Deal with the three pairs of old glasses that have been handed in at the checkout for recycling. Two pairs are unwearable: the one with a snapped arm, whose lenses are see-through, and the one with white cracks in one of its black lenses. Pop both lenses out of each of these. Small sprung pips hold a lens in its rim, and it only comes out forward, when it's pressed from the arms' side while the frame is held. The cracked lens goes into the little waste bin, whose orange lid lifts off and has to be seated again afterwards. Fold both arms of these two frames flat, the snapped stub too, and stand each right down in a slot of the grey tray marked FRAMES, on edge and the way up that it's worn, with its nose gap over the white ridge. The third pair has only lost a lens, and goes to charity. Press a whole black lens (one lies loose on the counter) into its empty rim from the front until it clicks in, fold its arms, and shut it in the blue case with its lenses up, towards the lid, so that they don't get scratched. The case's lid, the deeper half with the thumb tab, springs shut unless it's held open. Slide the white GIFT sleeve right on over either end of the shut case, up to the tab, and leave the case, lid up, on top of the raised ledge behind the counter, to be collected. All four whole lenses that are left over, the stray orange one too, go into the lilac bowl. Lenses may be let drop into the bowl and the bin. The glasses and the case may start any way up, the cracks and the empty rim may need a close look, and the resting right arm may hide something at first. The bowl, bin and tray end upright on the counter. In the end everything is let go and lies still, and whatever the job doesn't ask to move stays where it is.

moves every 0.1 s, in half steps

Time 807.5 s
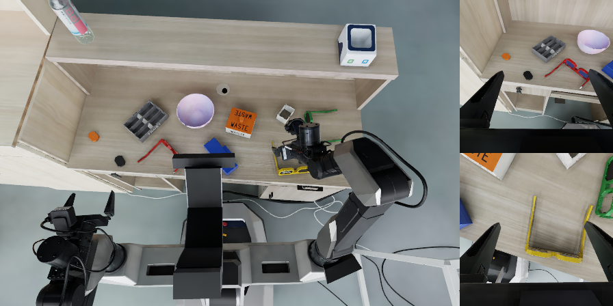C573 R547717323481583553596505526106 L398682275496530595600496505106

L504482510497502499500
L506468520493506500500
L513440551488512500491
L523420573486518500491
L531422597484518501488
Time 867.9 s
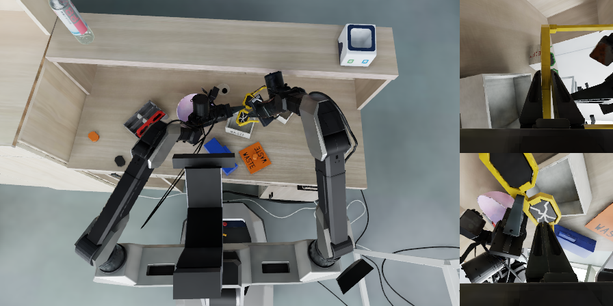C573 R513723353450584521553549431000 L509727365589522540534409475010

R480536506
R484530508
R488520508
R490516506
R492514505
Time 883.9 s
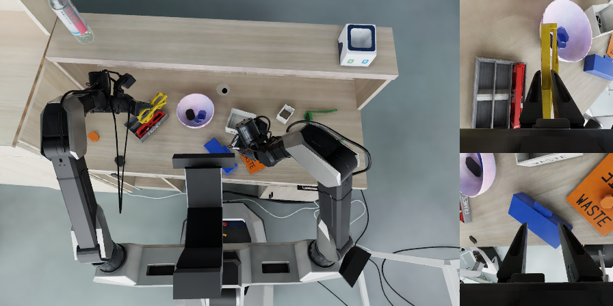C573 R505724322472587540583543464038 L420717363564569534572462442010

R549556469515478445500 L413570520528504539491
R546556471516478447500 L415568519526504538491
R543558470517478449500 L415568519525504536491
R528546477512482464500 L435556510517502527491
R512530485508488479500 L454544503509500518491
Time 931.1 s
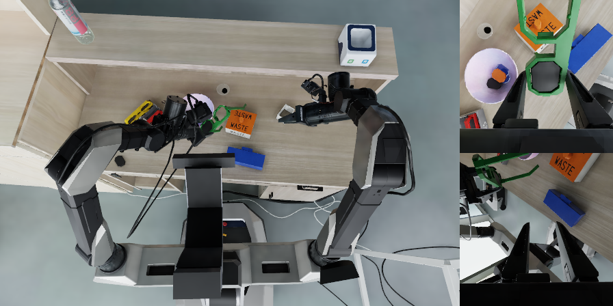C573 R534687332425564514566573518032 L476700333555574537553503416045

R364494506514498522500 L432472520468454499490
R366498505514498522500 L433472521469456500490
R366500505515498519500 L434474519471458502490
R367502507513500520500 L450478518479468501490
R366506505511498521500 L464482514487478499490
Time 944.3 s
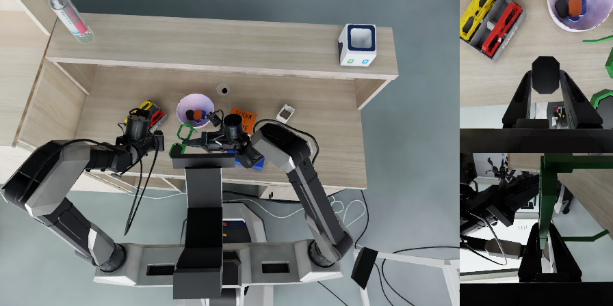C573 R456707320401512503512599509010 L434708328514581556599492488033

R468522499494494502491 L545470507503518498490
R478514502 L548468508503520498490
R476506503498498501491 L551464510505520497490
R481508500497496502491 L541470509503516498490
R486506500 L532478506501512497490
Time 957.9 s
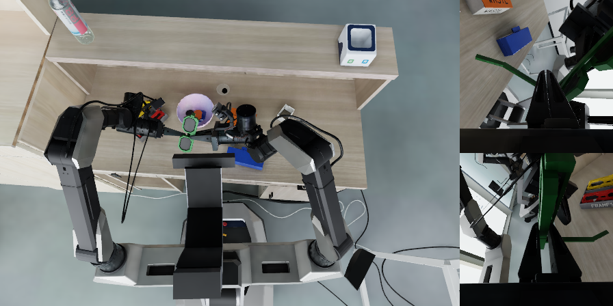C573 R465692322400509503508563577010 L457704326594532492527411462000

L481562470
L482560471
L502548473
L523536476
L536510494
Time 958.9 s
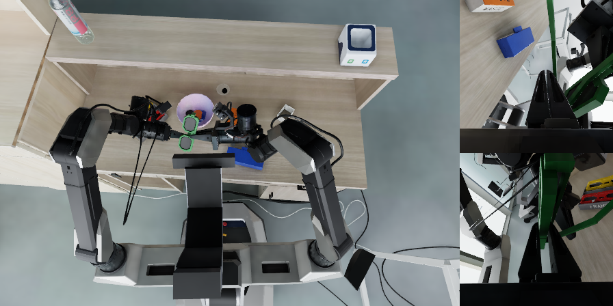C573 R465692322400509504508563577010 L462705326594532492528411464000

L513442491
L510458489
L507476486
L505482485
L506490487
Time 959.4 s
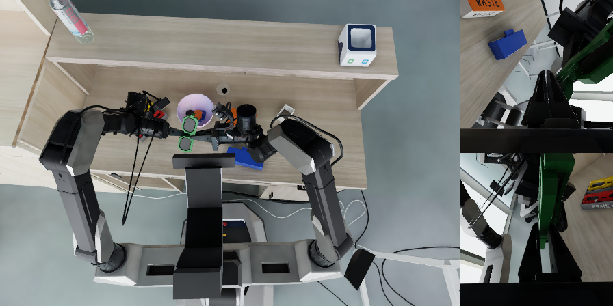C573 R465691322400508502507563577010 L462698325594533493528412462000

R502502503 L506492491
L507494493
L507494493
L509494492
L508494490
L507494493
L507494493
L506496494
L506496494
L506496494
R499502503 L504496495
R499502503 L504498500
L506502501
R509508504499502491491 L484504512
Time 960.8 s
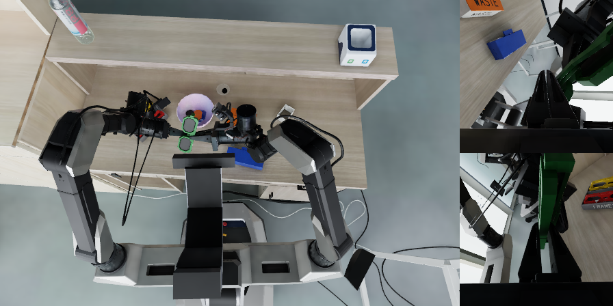C573 R465691321400509502507563577010 L463698325594533492527412462000

R520514502498504485491 L464504521
R548526500496508467491 L470500527499496510514
R573534496496510453491 L487500527502492522509
R582518491495510451491 L524492515508492535522
R579510490496508453491 L553486504512492545517
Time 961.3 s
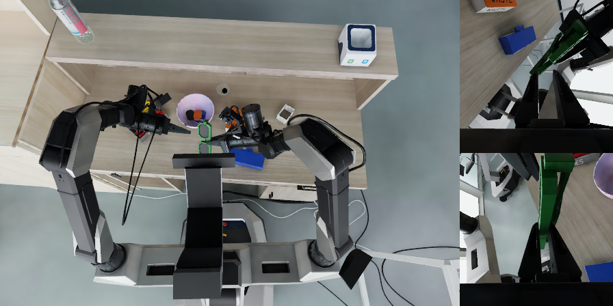C573 R480703320412546509538558572010 L463697327587549494543418464020

R576512489497508454491 L569476496515494545527
R575516490497508454491 L568476499513494546519
R553508494497506466491 L567480500510494546526
R534500497499504479491 L568480502511494543518
R512494500500500493491 L550490504509496532515
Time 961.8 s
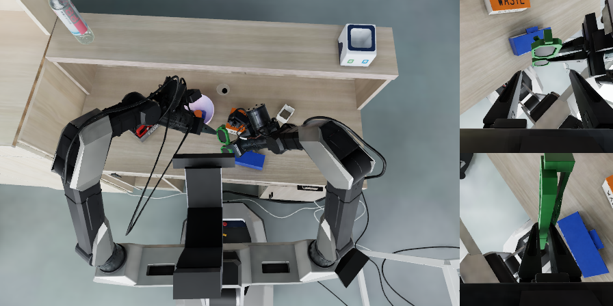C573 R494708319433573513560543568010 L480690324563578503572443460060

R501490497 L532498506507496522507
R497490499 L509506513503494512500
R497492499 L500508514503496505500
R497492499 L491510515
R497492499 L490510514
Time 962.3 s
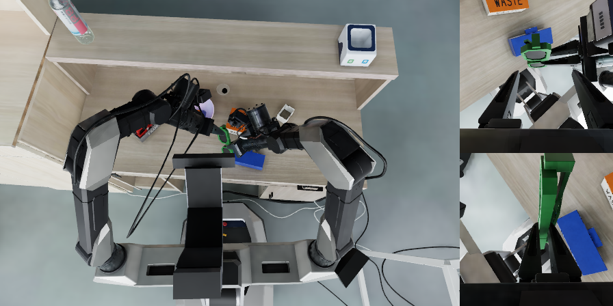C573 R495708319433573513560543568010 L484689324558581504575448459065

R497492499 L490510514
R497494499 L490510514
L493508512
L495506510
L497504507
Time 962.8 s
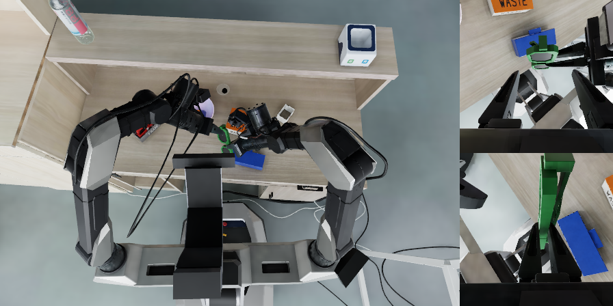C573 R494707319433573513559543568010 L483691325557582505577450460065

L498502504
hold
hold
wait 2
L507514500497500499500
L516528499496498500500
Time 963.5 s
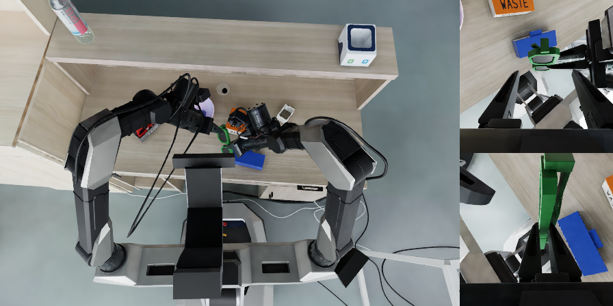C573 R494707319433573513559543568010 L484692326557582506577449461065

L519538497
L520536494
L519526493497502502500
L517520494
L514516496
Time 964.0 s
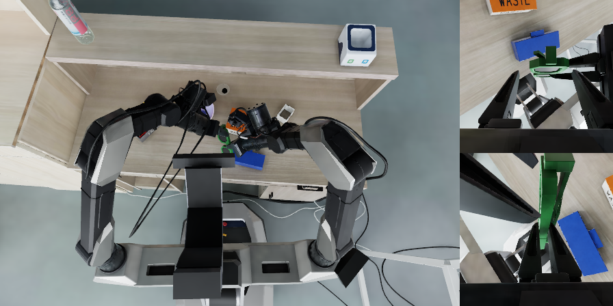C573 R494707319433573513559543568010 L487699326556583505578450463065

L508510495
L510508496
L511510495
L513514494
L513514494
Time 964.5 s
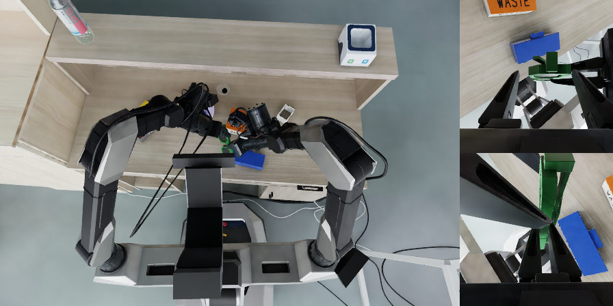C573 R494707319433573513559543568010 L489701326556583505578450463065

L508510495
L506504494
L504502495
L504500495
L504500495
L504500495
L504500495
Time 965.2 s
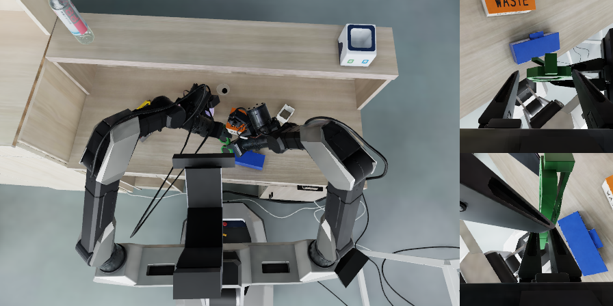C573 R494707319433573513559543568010 L489702326556583505578449463065

hold
hold
hold
hold
L500502500499500498460
L500500500499500498460
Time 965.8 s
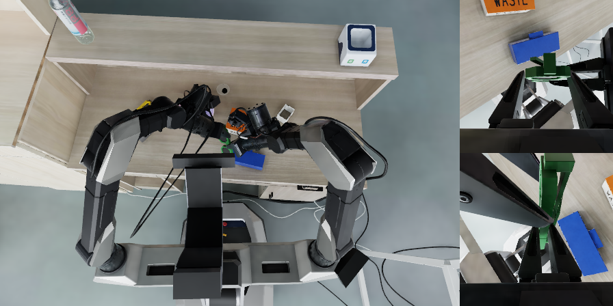C573 R494707319433573513559543568010 L490702325556583504578449463048

L498500501500500500460
L498500501500498500460
L500500500500498500460
L498500501500500500460
hold
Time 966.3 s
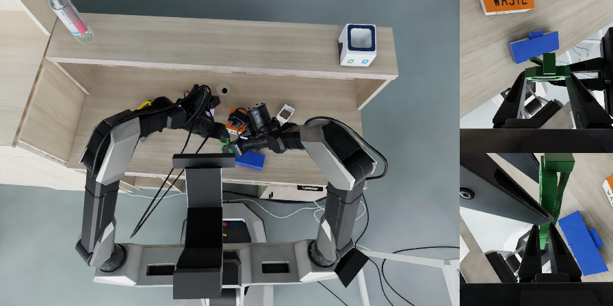C573 R494707319433573512559543568010 L490702325556583504578449463045

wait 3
R500500500500500500523
R500500500500500500523
R500502500500500500517
hold
hold
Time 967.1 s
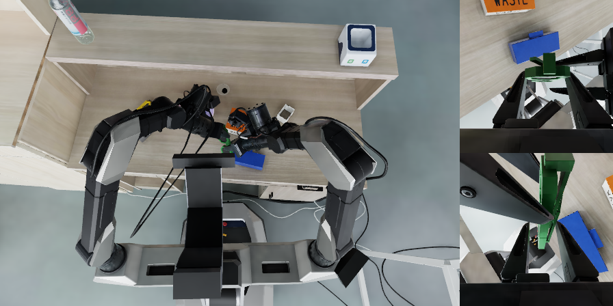C573 R494707319432573512559543568032 L490702325556583504578449463046

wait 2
R511490498
R519480497
R540464496 L496508500488488500490
R553454494 L491518501478476500490
R551484505487518487507 L484530501469470500490
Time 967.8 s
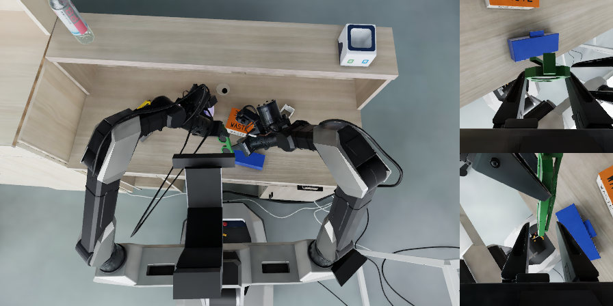C573 R501701318434574512561544566034 L489704326556583503581446478046

R540516515474534474507 L478534500462466500490
R526552519465540468511 L478536500461464501490
R520574520461540465508 L479536504462464500490
R517588520460540464512 L481534503464464499490
R517590520459540462509 L479534501464462499490
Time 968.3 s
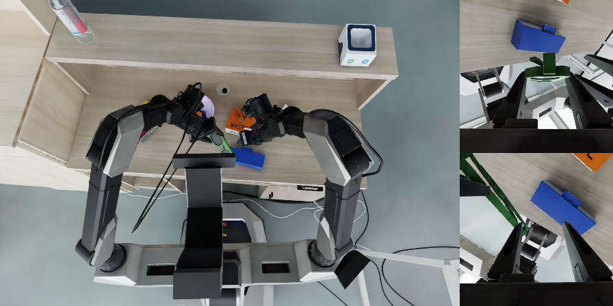C573 R509714323461592507590536524052 L484712326558582493580446525046

R516590518459540462510 L478534500462464500490
R517590520459540465506 L479534501462464500490
R517590520459540465500 L481536503462464500490
R522592519459540462500 L479536501462464500490
R516576514470528472500 L479536501462464500490
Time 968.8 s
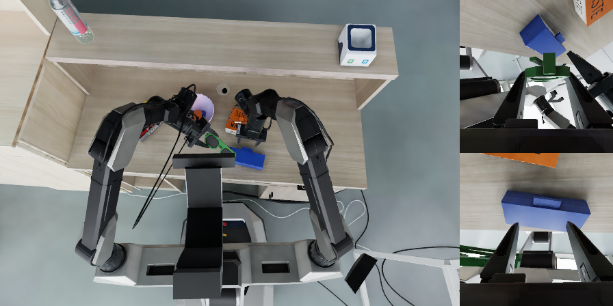C573 R513731328487598484598509481059 L479720326561578486564461566046

R513560509478518481500 L479534501464462499490
R508534502486510490500 L479534501464462499490
R505516504495502496500 L480534498462464500490
R504506500 L481536500464466499490
L481536500464466499490
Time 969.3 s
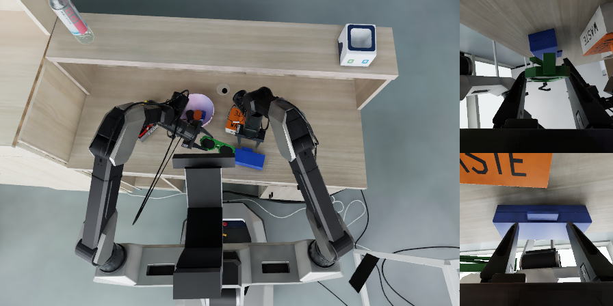C573 R513737329492597477597502475059 L475728327567572482537488592046

L484526501474474500490
L488518500484484501490
L497506499493492500490
hold
hold
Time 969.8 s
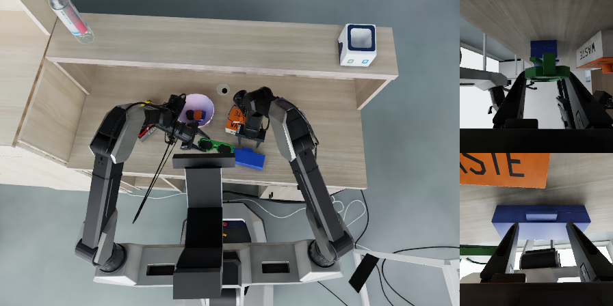C573 R514737329493597477597501474059 L473731327569571482527498596046

hold
hold
R499512498
R499524498
R500530496
R500530493
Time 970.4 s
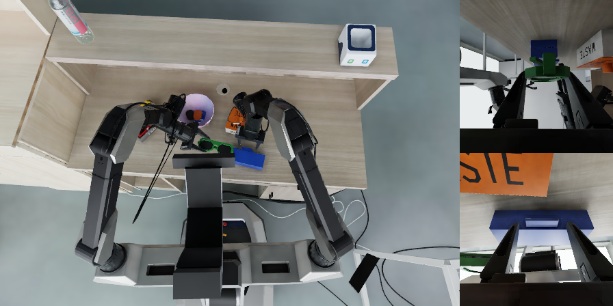C573 R514741328493597477597501475059 L473731327569570482526498596046

R500524493
R500518496
R500514496
R498514497
R500516496
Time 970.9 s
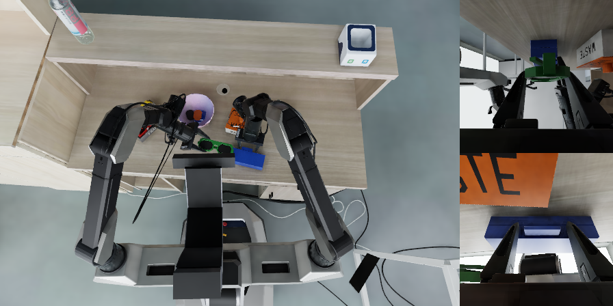C573 R513744327493597477597501475059 L473731327569570482526498596046

R500516496
R500510496
R499506498
hold
hold
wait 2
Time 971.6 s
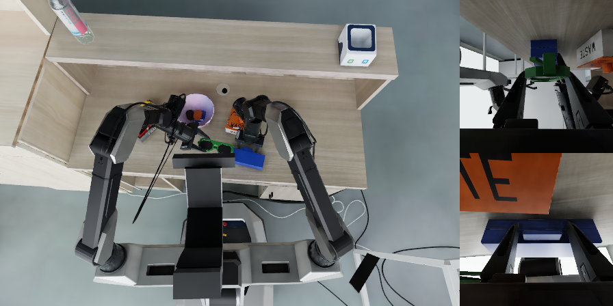C573 R513746327493597476597501475059 L473731327569570482526498596046

R500500500500502500495
R500500500500502500495
R500500500500500500495
R500500500500500500495
R500500500500502500495
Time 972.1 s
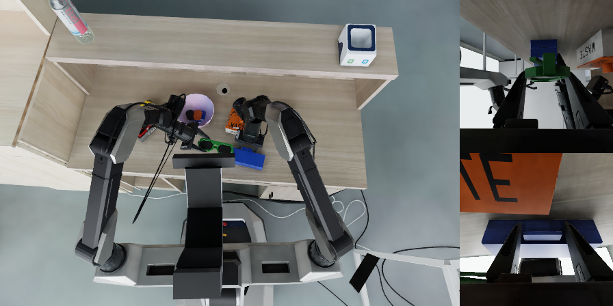C573 R513746327493597477597501474051 L473731327569570482526498596046

R500498500500500500495
R500498500500500500495
R500498500500500500495
R500500500500500500495
R500500500500500500495
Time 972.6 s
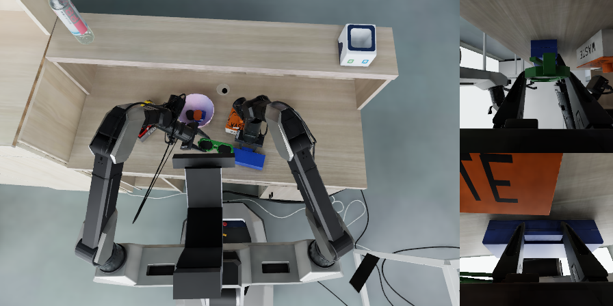C573 R513746327493597477597501474044 L473731327569570482526498596046

R500500500500500500495
R500500500500500500495
R500500500500500500495
R497484492500500500509
R495468484
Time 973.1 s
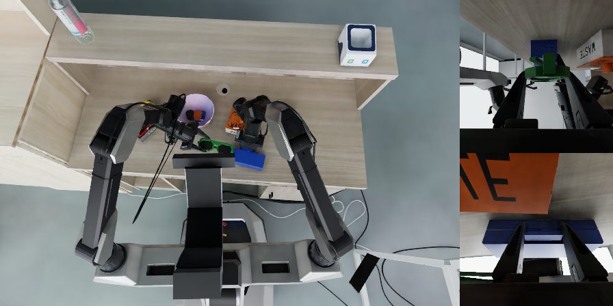C573 R514746326493597476596501473044 L473731327569570482526498596046

R494458475
R488452474
R486456471
R486460466
R485462462
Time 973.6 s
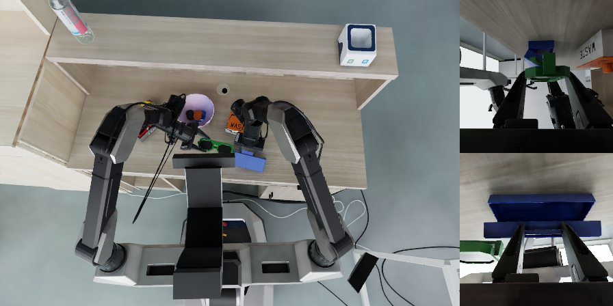C573 R513737320494597477596500473044 L473731327569570482526498596046

R484464460
R488476474
R491486489
R494494499
R494494499
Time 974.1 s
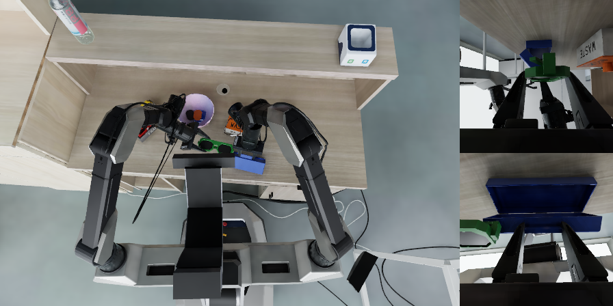C573 R511734316494597476596500474044 L473731327569570482526498596046

R494496499
R494496499
R494496499
R497496499
R497496499
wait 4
R498496494516500495504
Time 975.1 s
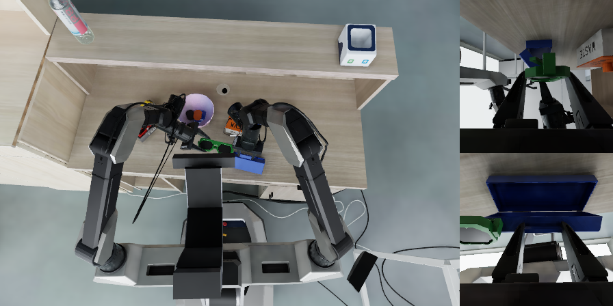C573 R511733316494597478596500473044 L473731327569570482526498596046

R498494485531500492500
R495490477537498491500
R494490475537498491500
R496492474537498491500
R496494474537498491500
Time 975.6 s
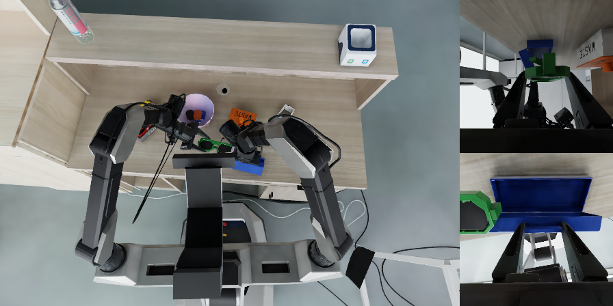C573 R510732312502599510596500473044 L473731327569570482526498596046

R496496474537498491500
R494498473535498492500
R493500474535498492500
R494502475537498491500
R494504475536498489500
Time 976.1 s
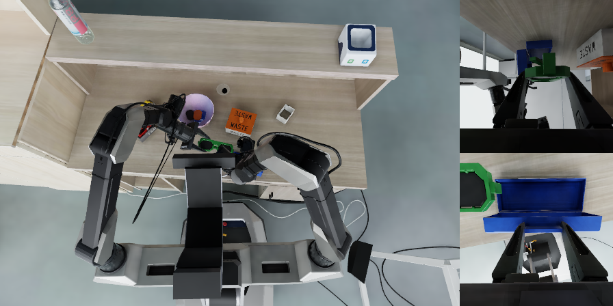C573 R508731306510590542596501474044 L473731327569570482526498596046

R494508475536498489500
R495512477532498491500
R496514479528498492500
R498512482523500492500
R499512484521500492500
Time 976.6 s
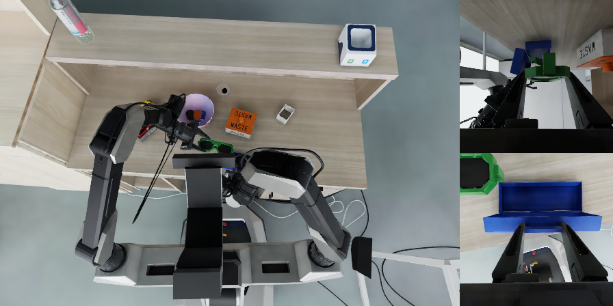C573 R507733302516576563597502474044 L473731327569570482526498596046

R499512487522498490500
R499512487523498492500
R500512488516500495500
R500508493507500496500
R502504499
